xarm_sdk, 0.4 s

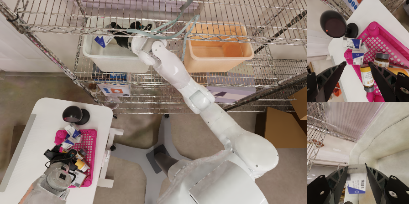R 716 -27 366, 89 32 -33, -20 -38 -90, 43. L 389 427 127, 53 3 -85, -81 -29 -51, 65. Camera 225 91 876, 21 -22 -95, -52 -85 8
right.set_servo_cartesian([716.1, -27.1, 365.6, -109.9, -15.9, -64.8])
right.set_gripper_position(418)
left.set_servo_cartesian([388.9, 426.6, 126.6, -148.8, -7.5, -74.6])
left.set_gripper_position(629)

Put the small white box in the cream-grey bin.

right.set_servo_cartesian([720.1, -40.6, 323.0, -122.8, -6.7, -71.0])
right.set_gripper_position(0)
left.set_servo_cartesian([388.8, 426.6, 126.6, -148.7, -7.5, -74.6])
left.set_gripper_position(641)
